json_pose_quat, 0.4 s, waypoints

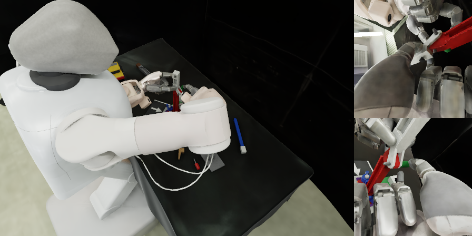R 454 -21 190, 4 100 -4, 8 4 100, 24, tips -45 -80 198, -41 -111 196, -22 -78 97, -3 -80 91, 16 -85 80. L 421 -1 222, 51 -86 -4, 86 51 -4, 19, tips -41 83 194, -41 112 195, -25 78 97, -3 80 93, 15 86 83. Camera -18 -594 950, 36 49 -79, 80 -61 -1
{"right": {"position": [0.454, -0.021, 0.190], "rotation": [0.012, -0.042, -0.721, -0.692], "gripper": 0.024, "thumb": [-0.045, -0.080, 0.198], "index": [-0.041, -0.111, 0.196], "middle": [-0.022, -0.078, 0.097], "ring": [-0.003, -0.080, 0.091], "little": [0.016, -0.085, 0.080]}, "left": {"position": [0.421, -0.001, 0.222], "rotation": [0.594, 0.344, 0.634, -0.356], "gripper": 0.019, "thumb": [-0.041, 0.083, 0.194], "index": [-0.041, 0.112, 0.195], "middle": [-0.025, 0.078, 0.097], "ring": [-0.003, 0.080, 0.093], "little": [0.015, 0.086, 0.083]}}

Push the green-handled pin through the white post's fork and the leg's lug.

{"right": {"position": [0.454, -0.034, 0.191], "rotation": [0.011, -0.042, -0.720, -0.693], "gripper": 0.027, "thumb": [-0.045, -0.081, 0.198], "index": [-0.041, -0.110, 0.196]}, "left": {"position": [0.421, -0.001, 0.221], "gripper": 0.002, "thumb": [-0.041, 0.082, 0.194]}}
